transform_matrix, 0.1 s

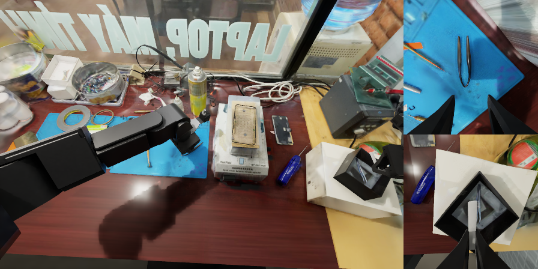R 369 -419 196, 15 -2 -99, -7 -100 1, 7. L 487 78 81, 5 -10 -99, -78 -63 2, 41. Base. Camera 218 24 630, 49 0 -87, 1 -100 0
right matrix: 0.987 -0.070 0.147 0.369 -0.067 -0.997 -0.025 -0.419 0.148 0.015 -0.989 0.196; gripper: 0.007
left matrix: 0.627 -0.778 0.047 0.487 -0.772 -0.628 -0.096 0.078 0.104 0.024 -0.994 0.081; gripper: 0.041
base: 0.000 0.000 0.000

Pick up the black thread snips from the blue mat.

right matrix: 0.988 -0.073 0.138 0.367 -0.070 -0.997 -0.026 -0.419 0.139 0.016 -0.990 0.184; gripper: 0.000
left matrix: 0.637 -0.769 0.052 0.494 -0.765 -0.639 -0.083 0.084 0.097 0.013 -0.995 0.068
